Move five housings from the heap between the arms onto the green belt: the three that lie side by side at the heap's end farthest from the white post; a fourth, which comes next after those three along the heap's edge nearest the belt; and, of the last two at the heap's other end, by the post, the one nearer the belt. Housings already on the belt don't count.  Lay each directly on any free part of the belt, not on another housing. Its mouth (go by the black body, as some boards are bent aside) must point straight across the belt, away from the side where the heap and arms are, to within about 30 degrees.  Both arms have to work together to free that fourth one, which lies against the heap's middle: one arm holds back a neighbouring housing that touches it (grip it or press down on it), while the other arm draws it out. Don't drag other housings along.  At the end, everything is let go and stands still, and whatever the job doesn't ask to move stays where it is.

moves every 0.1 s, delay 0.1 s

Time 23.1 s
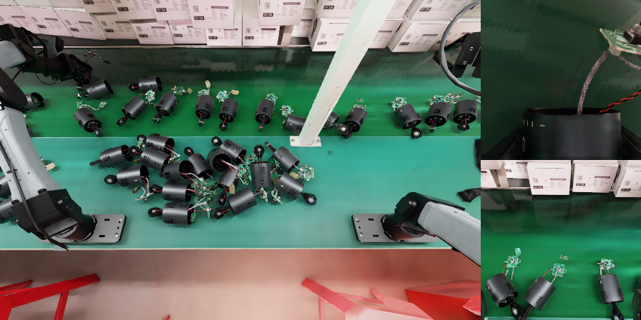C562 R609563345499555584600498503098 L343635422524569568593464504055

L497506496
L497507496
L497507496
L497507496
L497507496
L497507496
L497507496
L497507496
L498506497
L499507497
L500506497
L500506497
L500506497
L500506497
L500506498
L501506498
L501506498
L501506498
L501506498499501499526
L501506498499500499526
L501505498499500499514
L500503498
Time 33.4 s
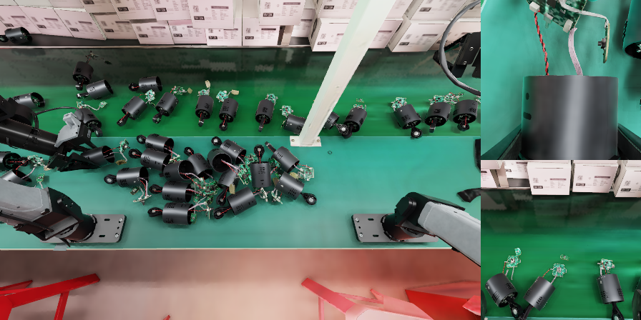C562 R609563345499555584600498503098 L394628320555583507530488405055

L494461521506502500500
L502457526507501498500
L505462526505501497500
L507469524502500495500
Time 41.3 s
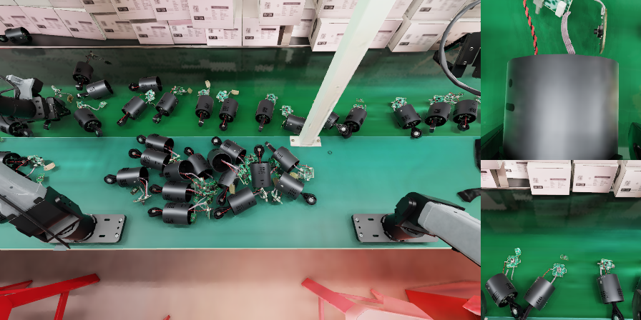C562 R609563345499555584600498503098 L337638369509585552598485509079

L495414486508506508500
L506413482508513508500
L537439476506527506495
L559464474506539504495
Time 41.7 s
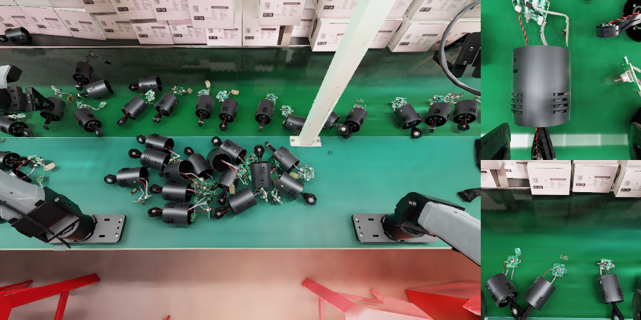C562 R609563345499555584600498503098 L341618362514584552599484499077

L569479473506546504490
L572487471505550503490
L570485473507551504490
L566483474509551504493
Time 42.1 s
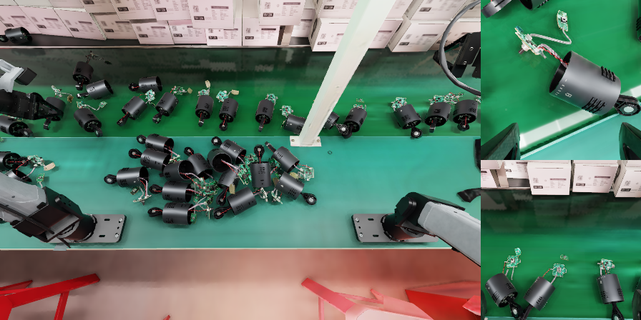C562 R609563345499555584600498503098 L363616352540583539587479456064

L562486471508552505491
L558490468507552506493
L558491467507552505491
L559491466507551504494
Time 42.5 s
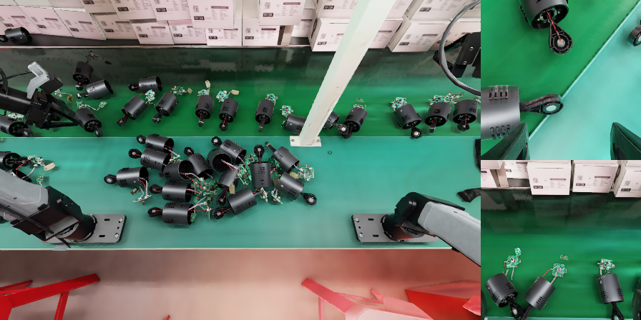C562 R609563345499555584600498503098 L384615343556582515554478418052

L560491465507551503491
L560492463506550502494
L557493464505545502492
L554495465504540501495
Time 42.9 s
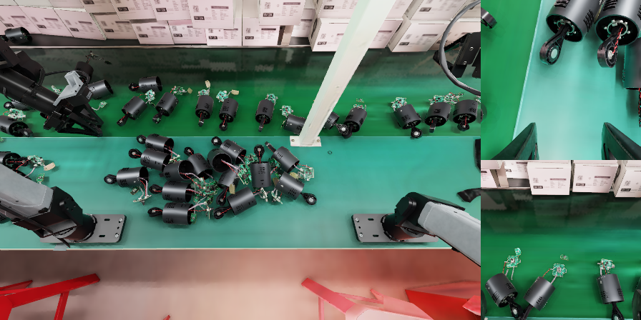C562 R609563345499555584600498503098 L406614334558581487505481402041

L547497470504527500500
L543498476504517498500
L530498483504508498500
L521497487502502498500
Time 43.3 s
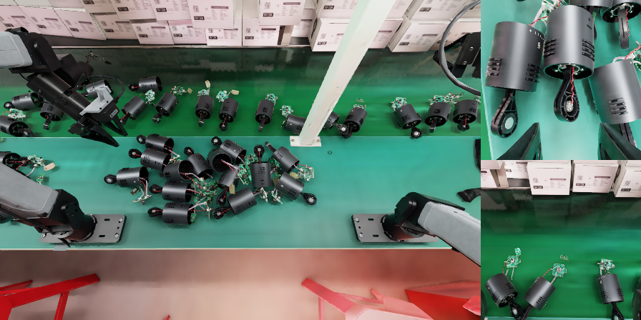C562 R609563345499555584600498503098 L421615326553580474478483404039

L510495490
L505494493
L500494496501499501500
L497494498501500502500
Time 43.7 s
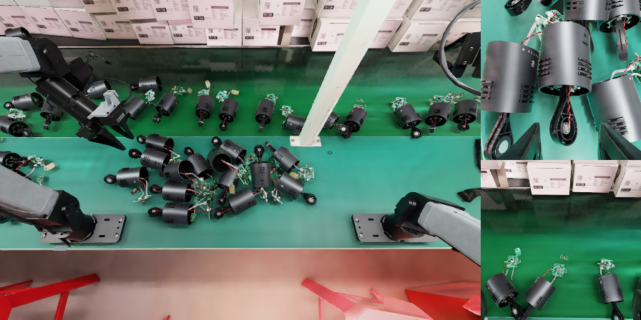C562 R609563345499555584600498503098 L423616325554580474479483404039

L497495498
L497495499502500502500
L497495499502500502500
L497495499502500502500
L497495499502500502500
L497495499502500502500
L498495499502500502500
L498495499
L499496499
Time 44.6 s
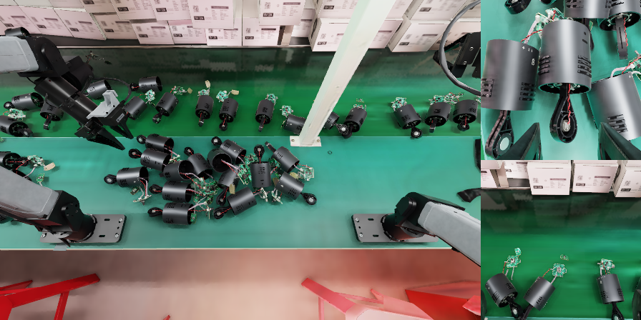C562 R609563345499555584600498503098 L422615325553581475479484404039

L499497499
L500497499
L500497499
L500497499
L500497499
L500497499
L500497499
hold
